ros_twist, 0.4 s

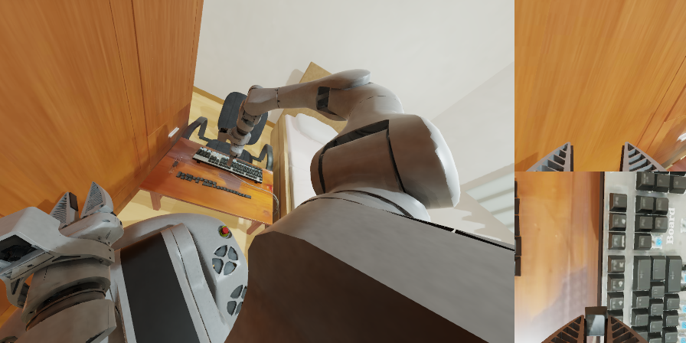R 464 -437 111, 8 -7 -99, 74 -66 11, 14. L 341 67 286, 93 -2 -36, 10 -95 30, 35. Base. Head -43 54. Camera 43 -22 687, 37 -64 -67, -56 -73 39

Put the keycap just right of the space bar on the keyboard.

right_twist: {linear: {x: 0.117, y: -0.175, z: -0.006}, angular: {x: 0.02, y: 0.01, z: -0.05}}
right_gripper: {position: 0.010}
left_twist: {linear: {x: 0.000, y: 0.000, z: 0.000}, angular: {x: 0.00, y: 0.00, z: 0.00}}
left_gripper: {position: 0.036}
cmd_vel: {linear: {x: 0.000, y: 0.000}, angular: {z: 0.000}}
head: {pan: 0.00, tilt: 0.00}
